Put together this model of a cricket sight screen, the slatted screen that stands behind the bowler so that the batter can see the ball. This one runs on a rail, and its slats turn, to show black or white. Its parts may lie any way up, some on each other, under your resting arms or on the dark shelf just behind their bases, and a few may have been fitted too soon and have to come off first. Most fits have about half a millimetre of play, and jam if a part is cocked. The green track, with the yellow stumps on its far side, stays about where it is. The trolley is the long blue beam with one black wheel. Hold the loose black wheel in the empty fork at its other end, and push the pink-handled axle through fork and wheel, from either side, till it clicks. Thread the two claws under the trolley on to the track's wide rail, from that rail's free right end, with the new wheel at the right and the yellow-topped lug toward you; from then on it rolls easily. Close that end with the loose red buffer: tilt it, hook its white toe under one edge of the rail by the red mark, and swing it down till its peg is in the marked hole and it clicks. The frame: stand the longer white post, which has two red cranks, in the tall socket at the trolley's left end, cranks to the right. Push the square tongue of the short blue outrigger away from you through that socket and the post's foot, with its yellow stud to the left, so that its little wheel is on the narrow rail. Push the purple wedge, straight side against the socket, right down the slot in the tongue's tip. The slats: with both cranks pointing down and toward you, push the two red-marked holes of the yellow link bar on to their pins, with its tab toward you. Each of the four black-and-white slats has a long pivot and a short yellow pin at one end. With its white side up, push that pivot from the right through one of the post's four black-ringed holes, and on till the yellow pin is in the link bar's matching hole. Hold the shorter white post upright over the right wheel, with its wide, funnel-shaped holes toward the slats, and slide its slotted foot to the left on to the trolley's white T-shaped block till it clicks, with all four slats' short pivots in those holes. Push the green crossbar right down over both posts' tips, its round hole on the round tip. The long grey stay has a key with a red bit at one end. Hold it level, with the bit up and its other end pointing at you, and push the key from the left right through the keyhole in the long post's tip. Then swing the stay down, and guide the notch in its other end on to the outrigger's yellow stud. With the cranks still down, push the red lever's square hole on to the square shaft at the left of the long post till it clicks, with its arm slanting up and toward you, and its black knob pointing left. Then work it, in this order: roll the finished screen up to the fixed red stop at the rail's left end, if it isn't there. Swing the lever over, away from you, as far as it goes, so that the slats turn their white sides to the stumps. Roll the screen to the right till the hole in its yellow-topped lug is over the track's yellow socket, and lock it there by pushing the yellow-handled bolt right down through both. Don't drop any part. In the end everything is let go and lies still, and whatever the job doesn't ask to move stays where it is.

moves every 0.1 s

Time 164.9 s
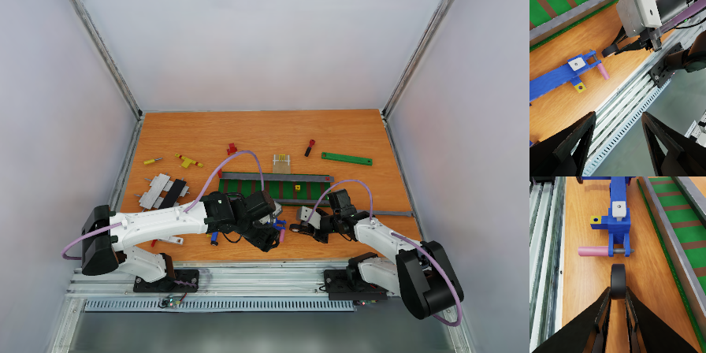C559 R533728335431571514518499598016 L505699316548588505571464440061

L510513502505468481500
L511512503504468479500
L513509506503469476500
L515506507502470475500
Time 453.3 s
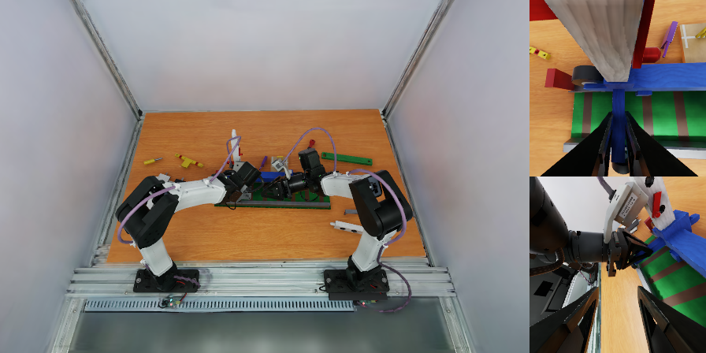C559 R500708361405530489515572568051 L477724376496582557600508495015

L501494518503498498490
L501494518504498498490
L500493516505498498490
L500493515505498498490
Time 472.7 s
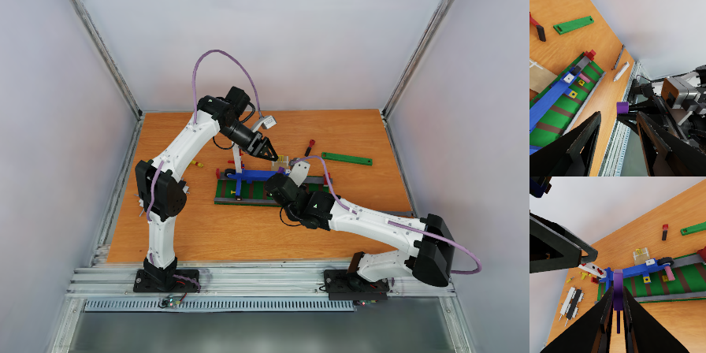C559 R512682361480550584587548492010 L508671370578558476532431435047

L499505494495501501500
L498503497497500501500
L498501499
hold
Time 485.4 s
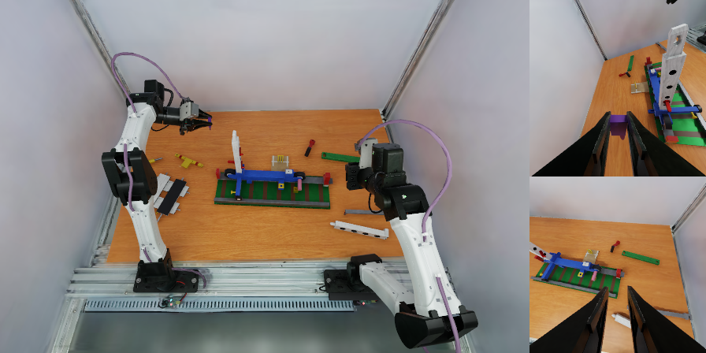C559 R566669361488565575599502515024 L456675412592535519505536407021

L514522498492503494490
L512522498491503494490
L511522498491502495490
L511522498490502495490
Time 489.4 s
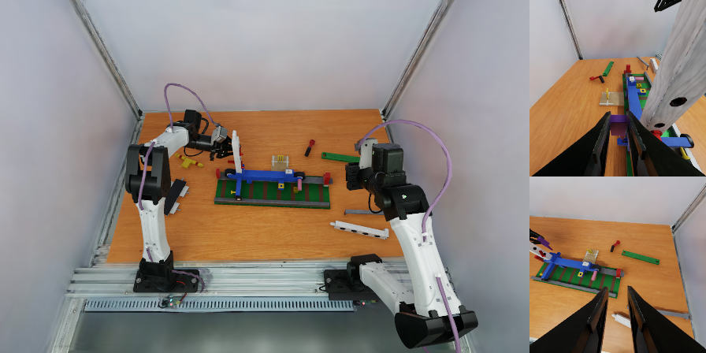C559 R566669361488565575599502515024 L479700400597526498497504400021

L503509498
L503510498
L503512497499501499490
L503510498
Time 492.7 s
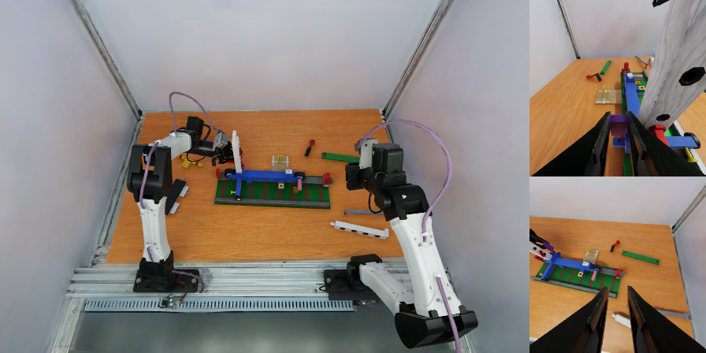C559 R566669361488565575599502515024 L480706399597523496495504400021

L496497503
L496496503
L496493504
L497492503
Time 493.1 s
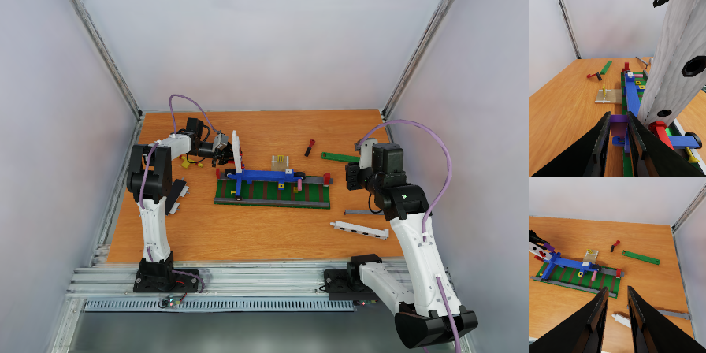C559 R566669361488565575599502515024 L479707399597523497496503400021

L497492503
L497492503
L497493503
L498493502
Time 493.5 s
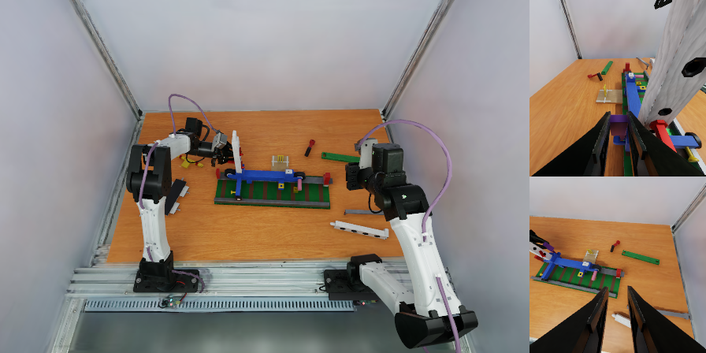C559 R566669361488565575599502515024 L479706399598522498497502400021

L499494501
L500494500
L501496500
hold
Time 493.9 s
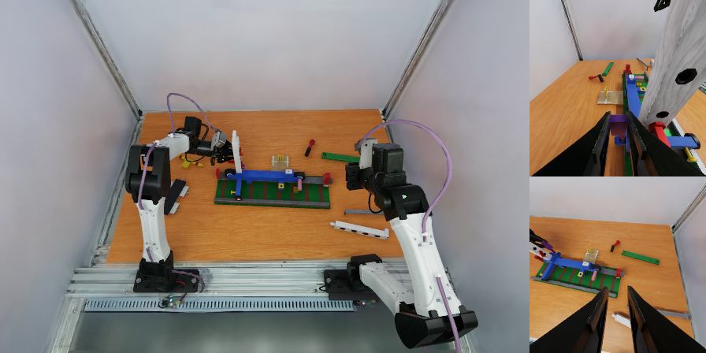C559 R566669361488565575599502515024 L478705400598521498498504400021

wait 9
L500501499
hold
L499501498499501500490
hold
hold
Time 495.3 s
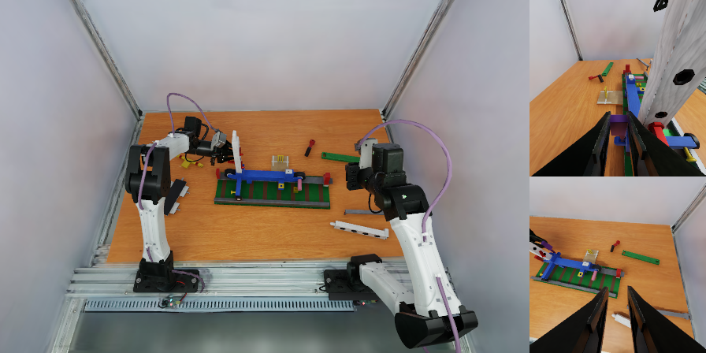C559 R566669361488565575599502515024 L478705399598522498497504400021

L499499500
L499499501500501499490
L499498502
L499498502
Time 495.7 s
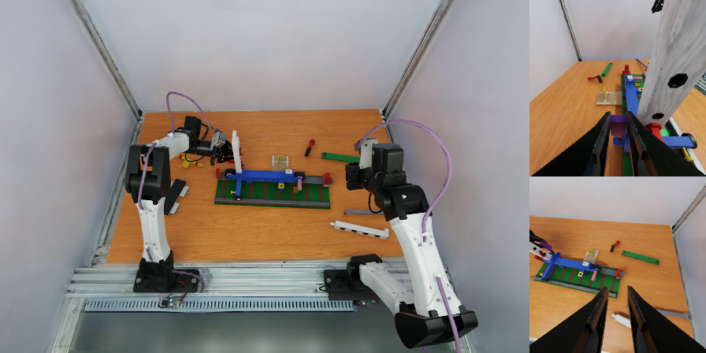C559 R566669361488565575599502515024 L478704399598521497496504400021

L498501502500501499490
L498504501
L498505501
L498503500
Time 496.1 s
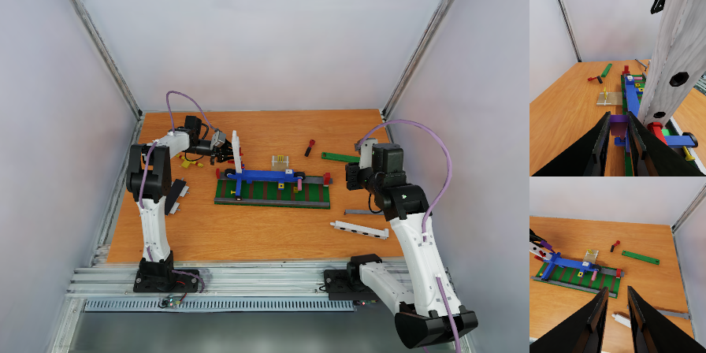C559 R566669361488565575599502515024 L478704399598521496496504400021

L498500500
L499500501
L500501501501501500490
L500503501
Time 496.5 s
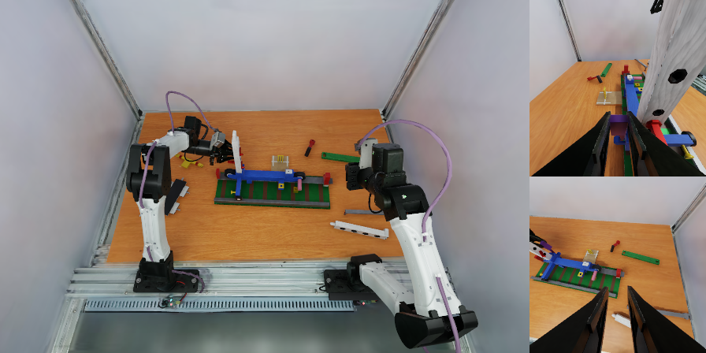C559 R566669361488565575599502515024 L478704399598521496495504400021

L500504501
L500506500
L500506500
L501506500
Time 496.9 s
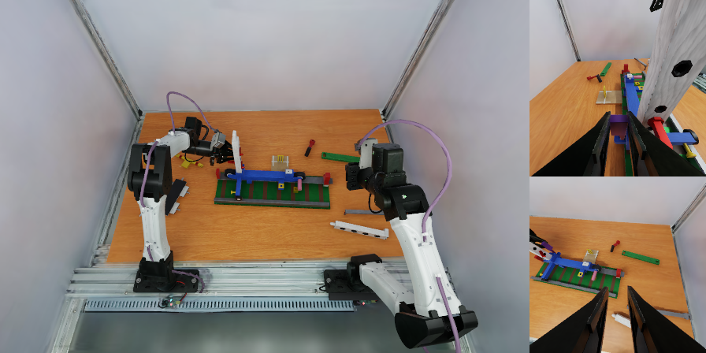C559 R566669361488565575599502515024 L478706399598521496495504400021

L502506499
L502505499
L502505498
L502506498
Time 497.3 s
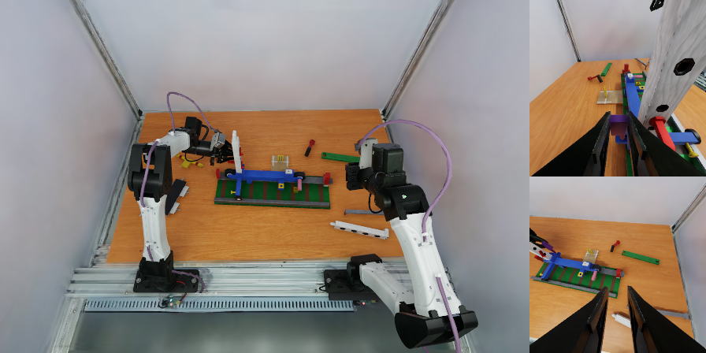C559 R566669361488565575599502515024 L478706400598521496495506400021

L502506497
L502506497
L502506496
L502505496
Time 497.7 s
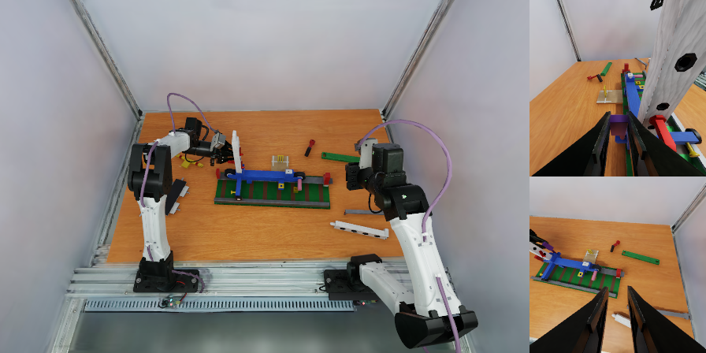C559 R566669361488565575599502515024 L478707399598521496495505400021

L502503498
hold
hold
hold
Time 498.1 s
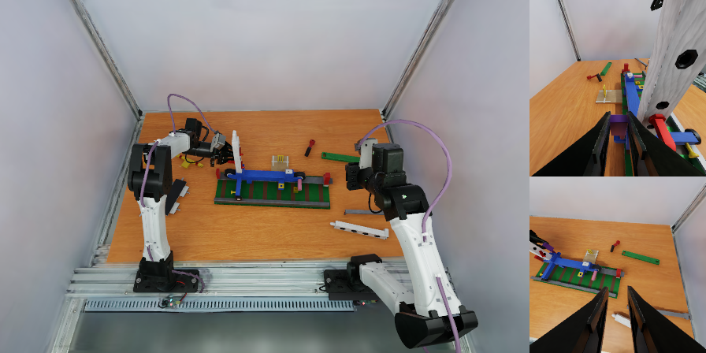C559 R566669361488565575599502515024 L478707399598520496495504400021

hold
L500501499
L500501499499501501490
L501501499
L501500500499501502490
hold
L501500501
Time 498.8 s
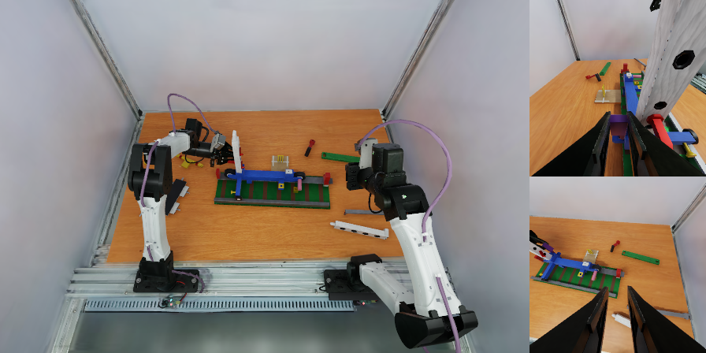C559 R566669361488565575599502515024 L478707399598520495495503400021

L502500502499501503490
L502500502500501503490
L502500502500501503490
L503500499
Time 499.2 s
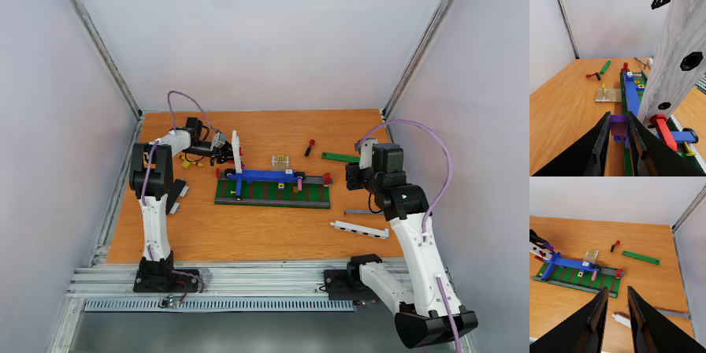C559 R566669361488565575599502515024 L478707399597522495494502400021

L503500499500501502490
L503499500
L502499501500501502490
L502499501
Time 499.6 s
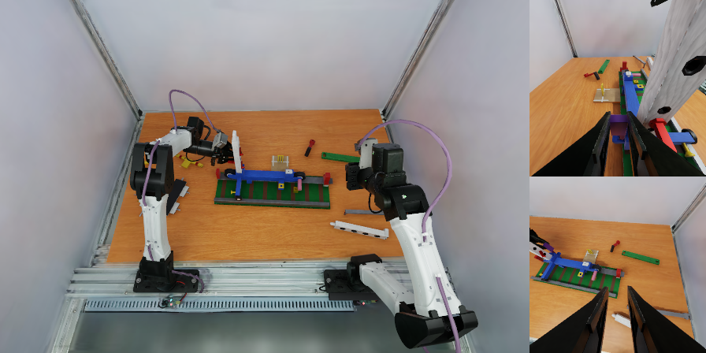C559 R566669361488565575599502515024 L479707399597524493493501400021

L501500502
hold
L501502501
L500503502
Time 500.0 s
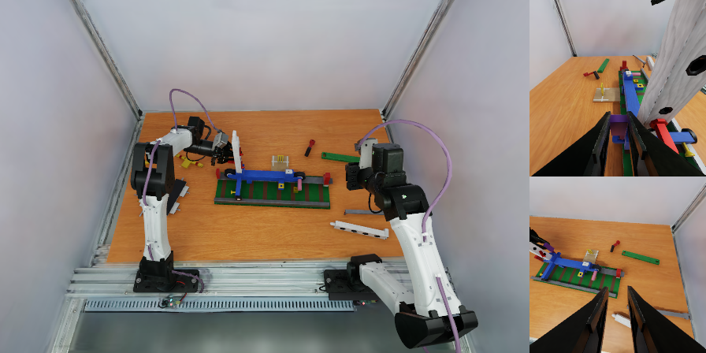C559 R566669361488565575599502515024 L479707399597525493493501400021

L500504502
L500506502
L501506501
L500506501
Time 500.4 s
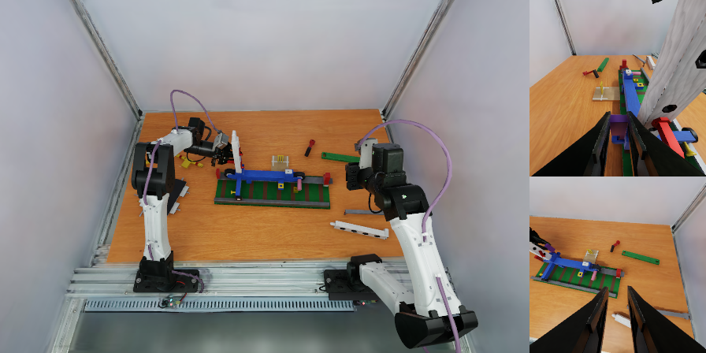C559 R566669361488565575599502515024 L479708399597525493493500400021

L500504501
L500504501
L500504500
L500504500
L500504500
L500504500
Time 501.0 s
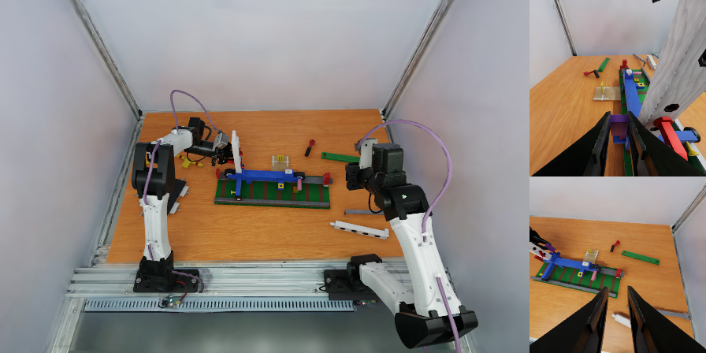C559 R566669361488565575599502515024 L479709400597525493493502400021

L500504500
L500504499
L500503498
hold
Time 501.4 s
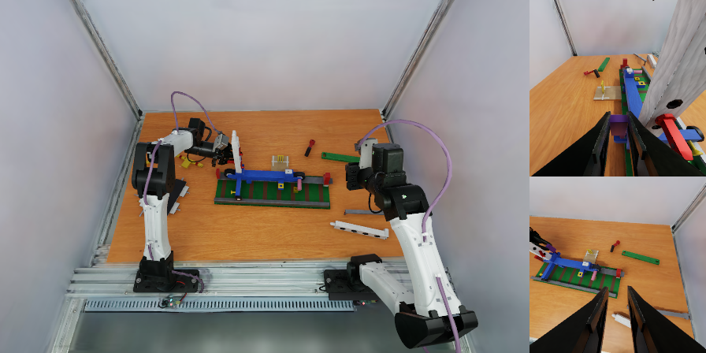C559 R566669361488565575599502515024 L479710400597525493493502400021

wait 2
L500498500
L500498500
L500498500
L500498500
L500498500
L500498500
L500498500
L500499501
L500500501
L500501501500499500490
L500503501
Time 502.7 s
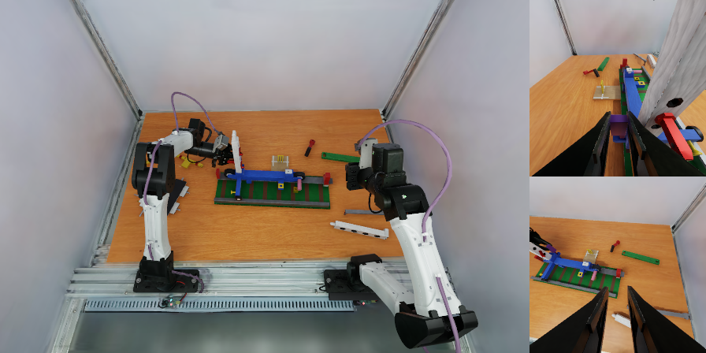C559 R566669361488565575599502515024 L479710399597525493493502400021

L500504501
L500504500
L500504500501499500490
L500505500
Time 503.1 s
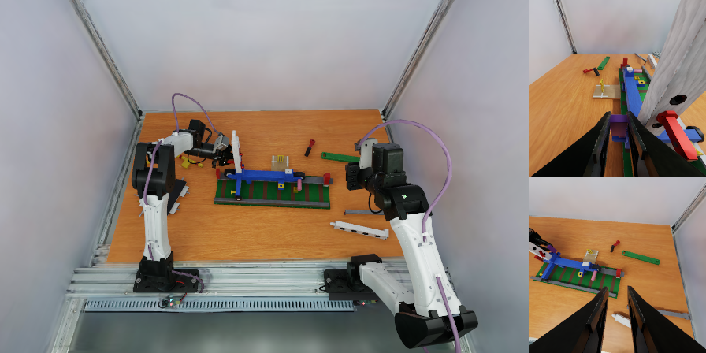C559 R566669361488565575599502515024 L479712399597525494494500400021

L500505499
L500504500
L500505500
L500506500
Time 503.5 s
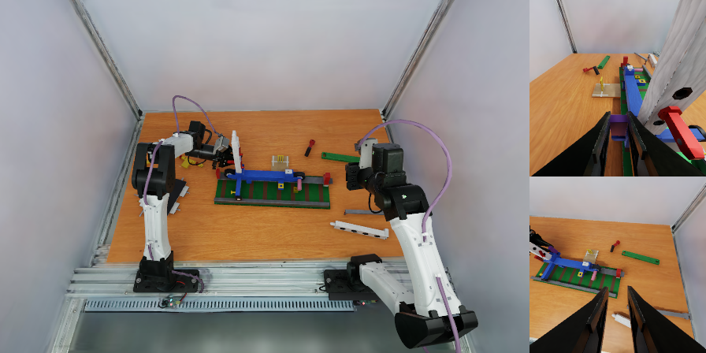C559 R566669361488565575599502515024 L479713399597524494494500400021

L500507500
L500509500
L500511500
L500512499500499500490
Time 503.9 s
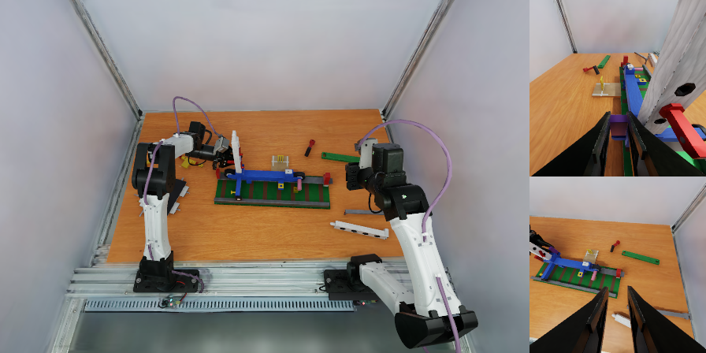C559 R566669361488565575599502515024 L479713399597524494494500400021

L500511499
L500508499
L500506500
L500507499
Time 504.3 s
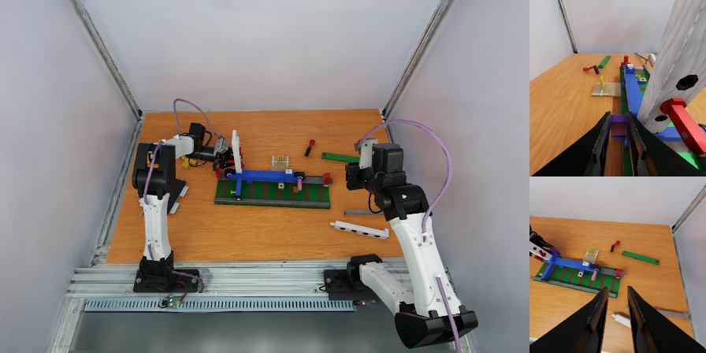C559 R566669361488565575599502515024 L479715399597523495495500400021

L500506499
L500506499
L499506499
L499506499
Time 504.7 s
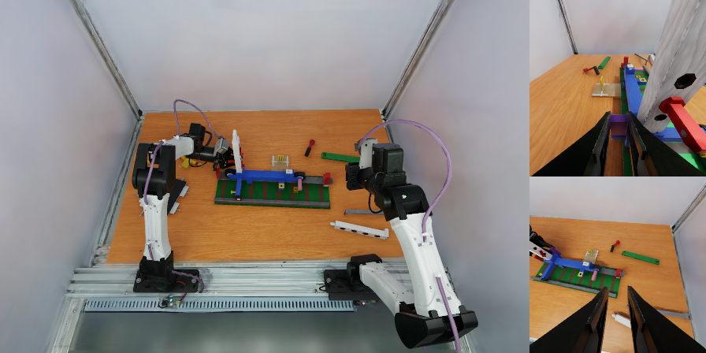C559 R566669361488565575599502515024 L479715399597522495495500400021

L499506499
L499506500
L499506500
L499506500
L499506500
L499505500
L499505500
L499505500
L499505500
L499504500
L499504500
L499504500
L500504500
L499504500
L500504500
L498501499
L496498499
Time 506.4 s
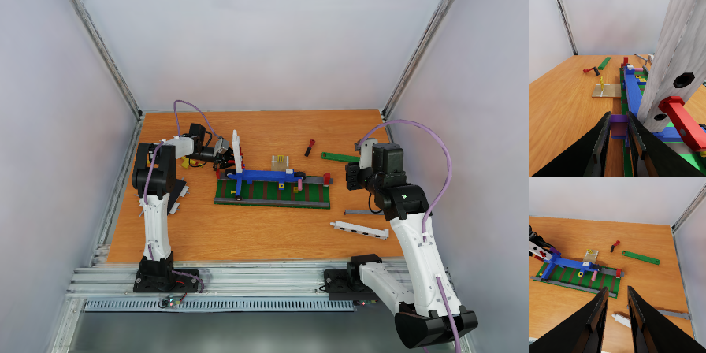C559 R566669361488565575599502515024 L479715399598522495495501400021

L494498499
L492499499
L490499500
L490499500497499501490
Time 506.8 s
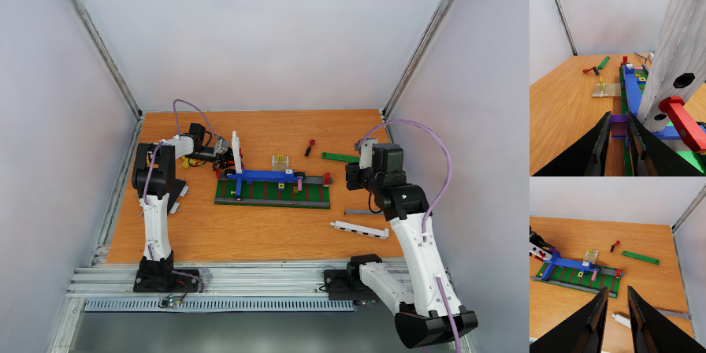C559 R566669361488565575599502515024 L479714399597523495494504400021

L490499499497499501490
L488499499496499500490
L487499500496499500490
L486499500496499499490
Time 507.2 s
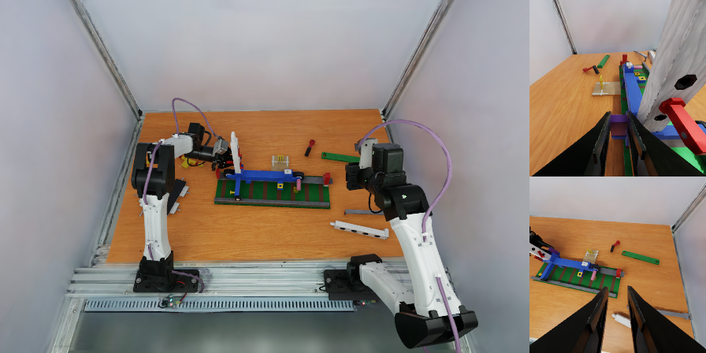C559 R566669361488565575599502515024 L478714399597525494493504400021

L485499501496499499490
L484499502496498498490
L486499502496498498490
L487499502496498498490
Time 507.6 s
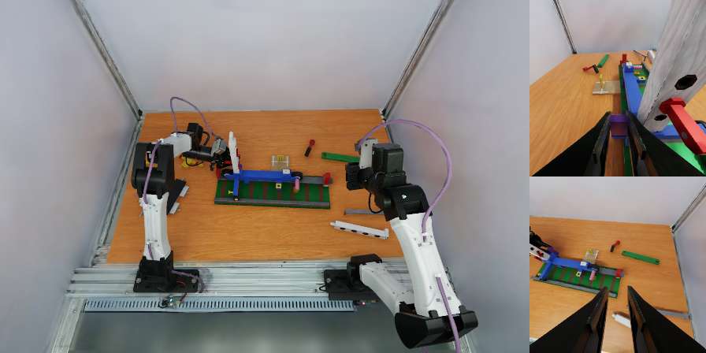C559 R566669361488565575599502515024 L476714399597525494493504400021

L489499501496498498490
L490499501496498498490
L491499501496498498490
L492499501496498498490
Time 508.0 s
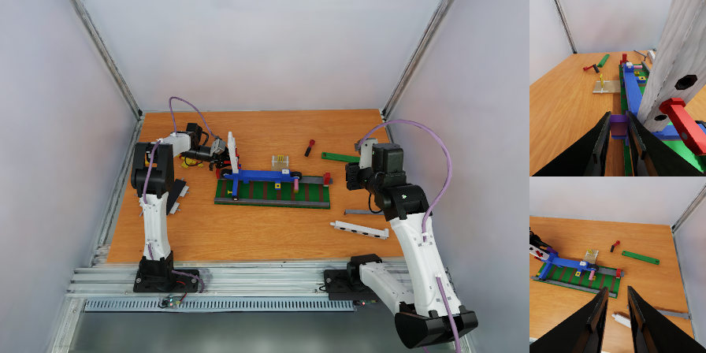C559 R566669361488565575599502515024 L476714399597525494493504400021

L492499501496498498490
L492499501496498498490
L492499501496498498490
L493499501496498498490
L494499501496499498490
L496499501496499498490
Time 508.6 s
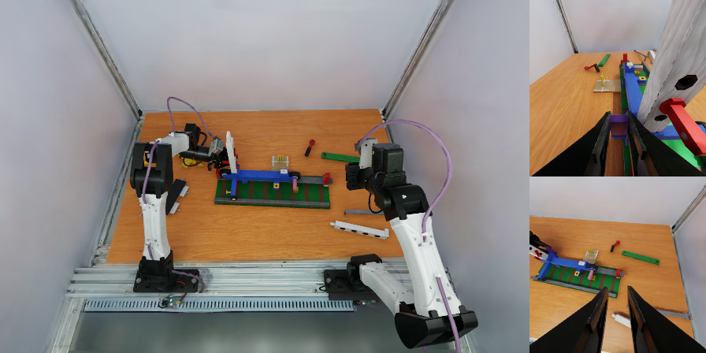C559 R566669361488565575599502515024 L474714399597525495494504400021

L498499501497499498490
hold
hold
hold
L499502501
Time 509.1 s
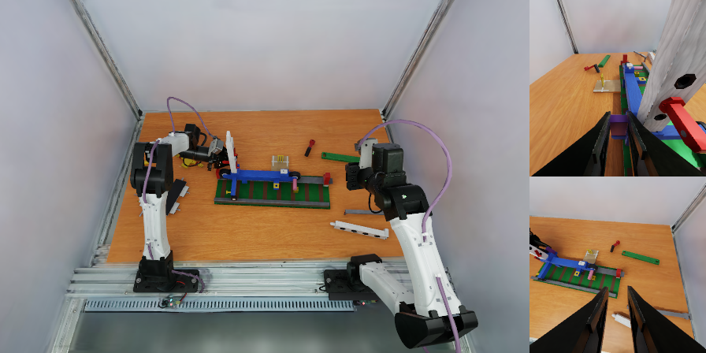C559 R566669361488565575599502515024 L474714399597524495494503400021

L499503501
L499503501
L499503500
L499503500
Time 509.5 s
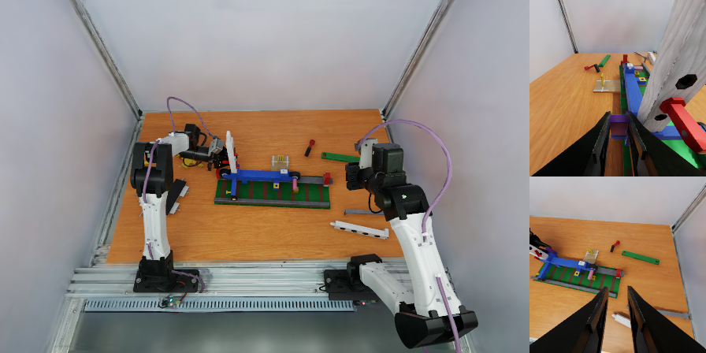C559 R566669361488565575599502515024 L474715399597524495494502400021

L499503500
L499503500
L499503500
L499502500
L499502500
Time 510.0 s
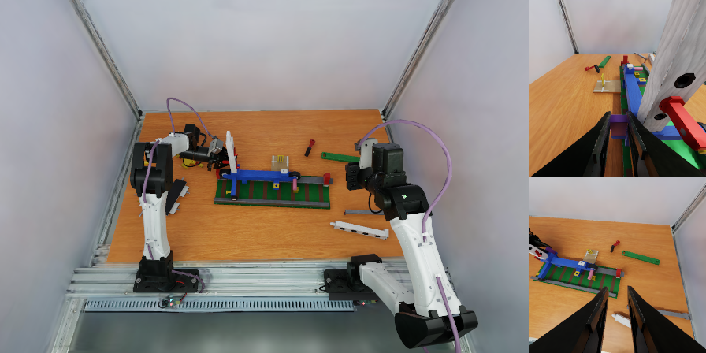C559 R566669361488565575599502515024 L474715399597522495495502400021

L500502500
L500502500
L499502500
L500502500
L500502500
L500502500
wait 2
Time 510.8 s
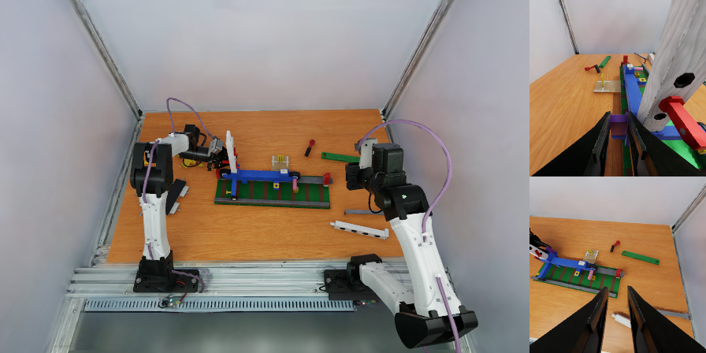C559 R566669361488565575599502515024 L474715399597522495495501400021

R495501507499506503500 L500502500500500501514
R490503513497511506500 L500502500500500501510
R478505519496513507500 L500502500500500501508
R469506523496514507500 L504500499
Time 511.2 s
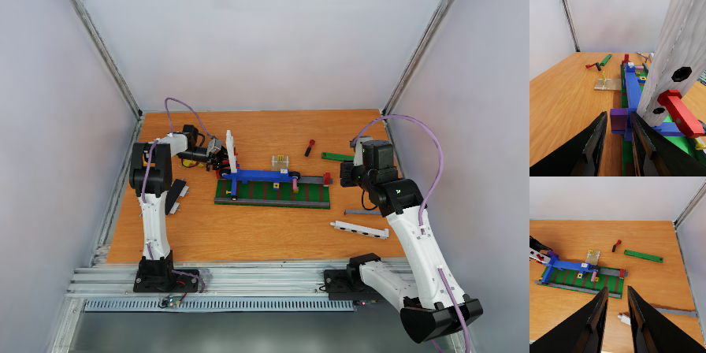C559 R561670363489568573599505510024 L473715399597523496496499400031

R470505521497513507500 L505499499
R469503517500513506500 L503496498
R469500514502514506500 L500493497501502500500
R463499514503513506500 L498490496
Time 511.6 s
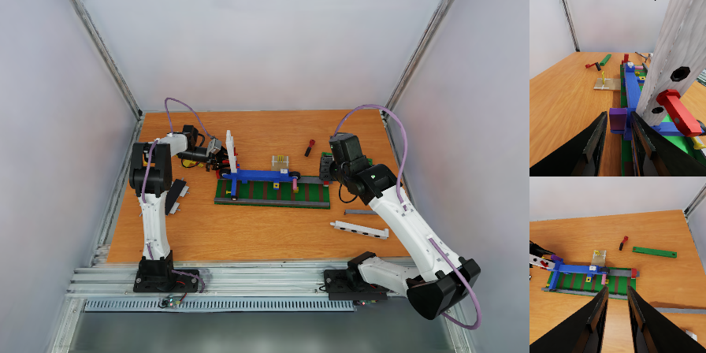C559 R548674368491571570600509503024 L472715399597524496496498400031

R474499512502511505500 L498490497500502500500
R475501509503511504500 L498486500502502499500
R473500506504511504500 L498483502503502498500
R462501504504509504500 L497480502504502498500
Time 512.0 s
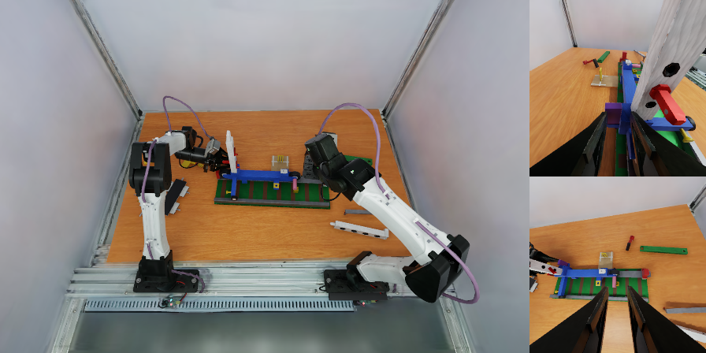C559 R540675369493571570599512497024 L471716397597526494496495400031

R471501504503508504500 L499479504505502497500
R474502502504509504500 L499475506506501496500
R473501500506509504500 L500471507507501495500
R462501497506508504500 L498468509507500494500
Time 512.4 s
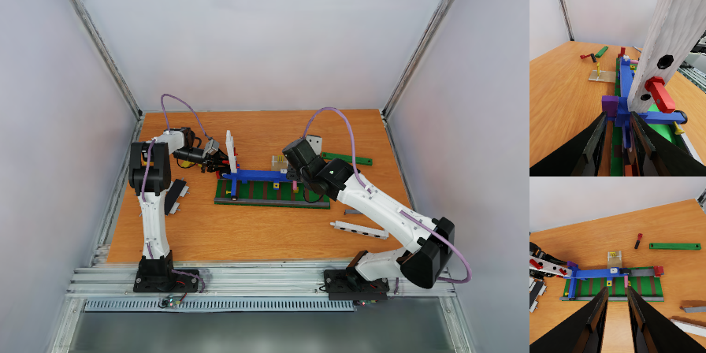C559 R529677369494570571599515494024 L468717396595529493495491401031

R471501499505507503500 L500468510508500493500
R474502497506508503500 L500465512507500493500
R474501495507508504500 L501462513507499493500
R465501490508507504500 L500459515506499493500
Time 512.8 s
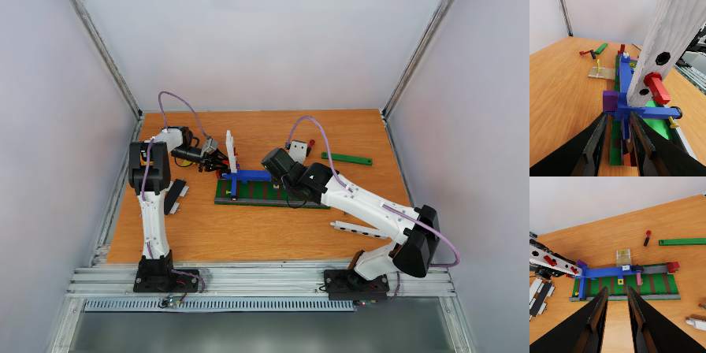C559 R518679367494568573598518492024 L466717396594532491495489401031

R472501493506506503500 L502460513507498492500
R475501492507507503500 L503461514504498494500
R476501490508507504500 L504463512501497495500
R468501485509506505500 L504462513498496497500
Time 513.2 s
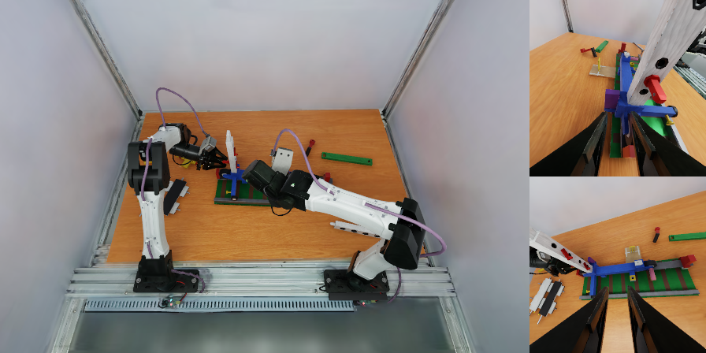C559 R506681362493564576597522491024 L464715397593535491496484401031

R475501488507505504500 L505463513500496495500
R477501487507505504500 L504465514499496497500
R478500486509506505500 L503465515497495498500
R471501480510505505500 L502465517495494499500
